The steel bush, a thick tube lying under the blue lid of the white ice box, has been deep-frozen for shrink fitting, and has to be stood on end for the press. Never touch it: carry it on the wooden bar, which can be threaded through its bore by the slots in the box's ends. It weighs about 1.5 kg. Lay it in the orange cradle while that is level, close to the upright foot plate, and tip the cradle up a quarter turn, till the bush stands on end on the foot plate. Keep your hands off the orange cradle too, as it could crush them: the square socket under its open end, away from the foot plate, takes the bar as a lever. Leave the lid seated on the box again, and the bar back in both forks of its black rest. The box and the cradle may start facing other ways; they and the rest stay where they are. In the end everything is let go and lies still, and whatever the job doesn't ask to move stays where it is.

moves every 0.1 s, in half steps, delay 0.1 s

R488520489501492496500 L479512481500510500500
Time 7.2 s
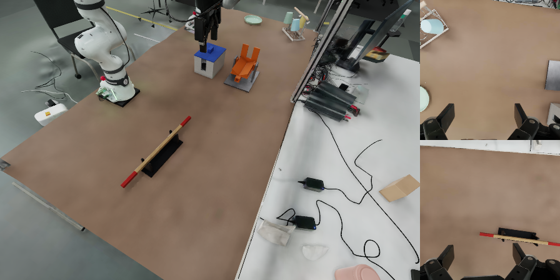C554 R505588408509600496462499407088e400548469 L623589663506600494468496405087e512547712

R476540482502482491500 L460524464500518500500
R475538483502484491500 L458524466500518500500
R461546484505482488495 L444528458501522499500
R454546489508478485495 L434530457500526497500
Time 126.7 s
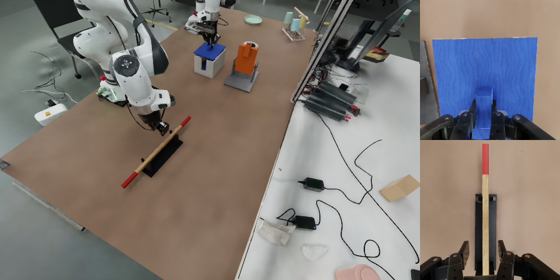C554 R454669378508599514586500450048e394548461 L510676570502600500411501546023e523561680

L504504490
L501502496
hold
L500498503
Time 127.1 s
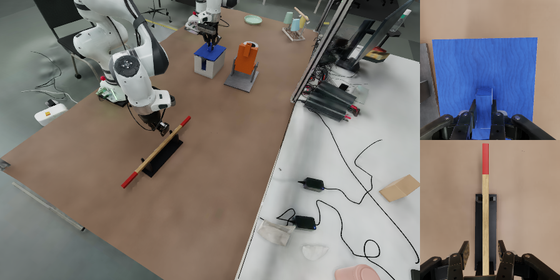C554 R454669378508599514586500450048e394549461 L510676568500600500411500546023e525563678

L499496504
L500496506
L502496504
L502496504
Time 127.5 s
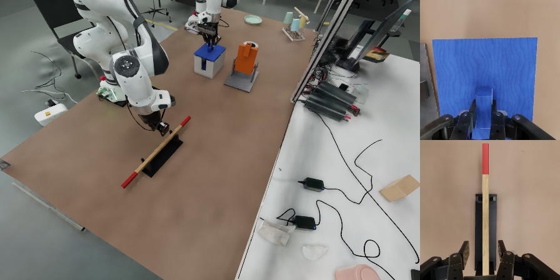C554 R454669378508599514586500450048e394549461 L510676568500600501411500546023e525563678

L502496504
L502496504
L502496504
L502496504
L502496504
L502496504
L502496504
L502498504
L502500504
L500500506
L499502504
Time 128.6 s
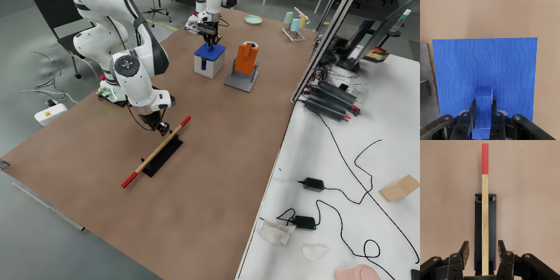C554 R455669378508599514587500450048e394549461 L510676568501600501411500546023e524563678

L499502504
hold
L501508501
L503512500
L503518497
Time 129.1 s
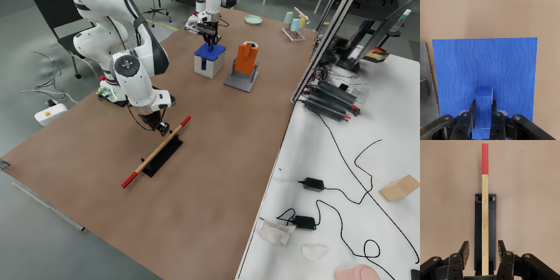C554 R455669378508599514587500450048e394549461 L510676569501600501411500546023e524563678

L504522496
L504524493
L501522490
L498518487
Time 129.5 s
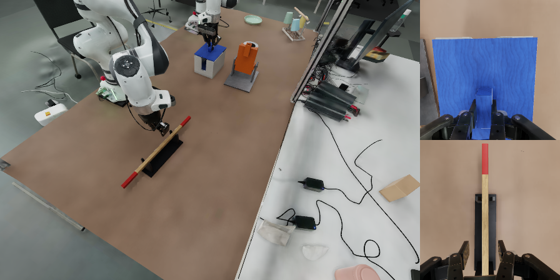C554 R455669378508599514587500450048e394549461 L511678570501600502411500546023e524563678

L496516486
L496516486
L496516486
L495516488
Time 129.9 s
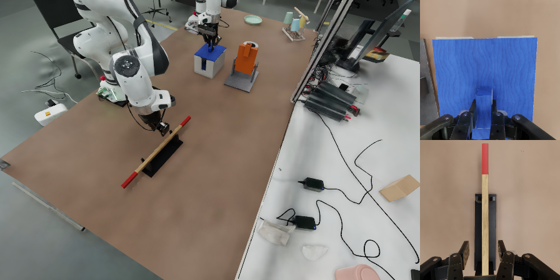C554 R455669378508599514587500450048e394549461 L511678570502600502411501546023e524563678

L496514489
L495512493
L497510497
L497508497
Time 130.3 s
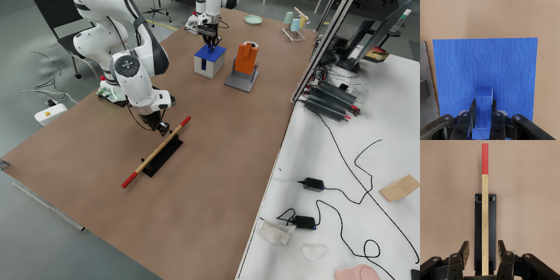C554 R455669378508599514587500450048e394549461 L511679569502600500411501546023e524563678

L497508497
L497508497501500501534
L497508497501500501534
L497508497501500501534
L497506497501500501526
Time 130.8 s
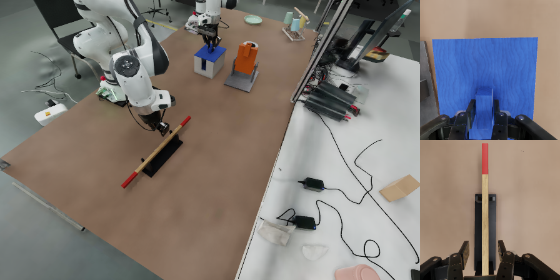C554 R455669378508599514587500450048e394549461 L511680569502600500411501546037e525563678

L498500496501498501514
L501494496
L501490496
L503490500
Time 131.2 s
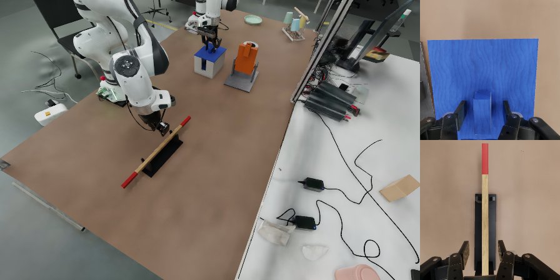C554 R455669378508599514587500450048e394549461 L510681568500600500411500546057e526564677

L502494504
L500496506
L500498506
L500498506
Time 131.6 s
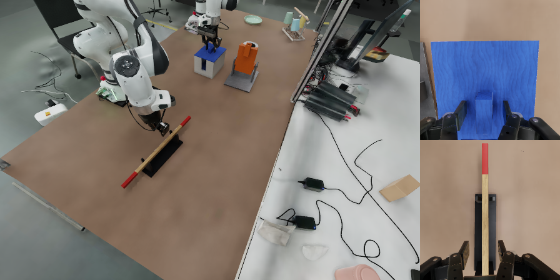C554 R455669378508599514587500450048e394549461 L510680568501600501411500545057e525565676

L500498503
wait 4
L500476503
L500452503
L500416503
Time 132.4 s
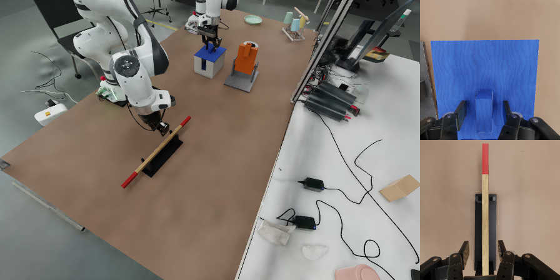C554 R455669378508599514587500450048e394549461 L511679568501600501411500545057e525564677

L500388506
L502372510
L505370512
L504390514
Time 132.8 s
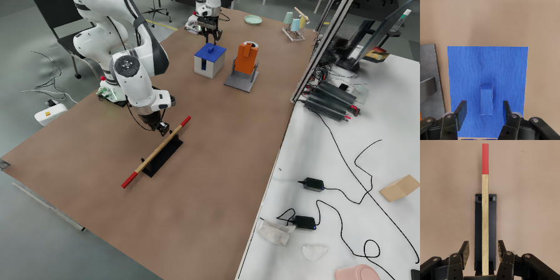C554 R455669378508599514587500450048e394549461 L510665567501600501410501544057e522561680

L504410514
L502446513
L502474510499506504500
L502492510499506504500
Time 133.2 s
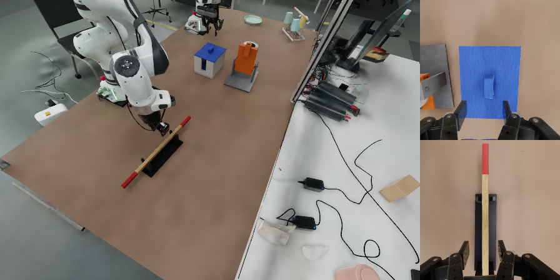C554 R455669378508599514587500450048e394549461 L510652567503600501410503544057e517557684

L502498510500504506500
L501500508500504506500
L499500510500504506500
L501500508
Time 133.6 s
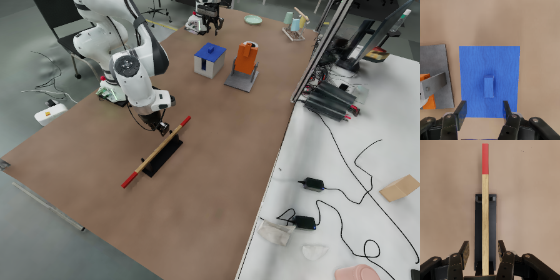C554 R455669378508599514587500450048e394549461 L510651568502600501411501545057e517556684

L501500508
L500500506
hold
hold
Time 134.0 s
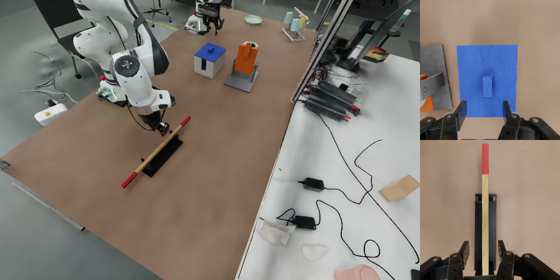C554 R455669378508599514587500450048e394549461 L510651568500600501411499546057e518556685

hold
hold
hold
hold
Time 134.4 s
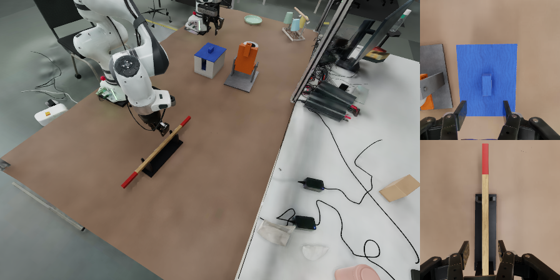C554 R455669378508599514587500450048e394549461 L510651569501600501411500546057e517556685

hold
hold
hold
hold
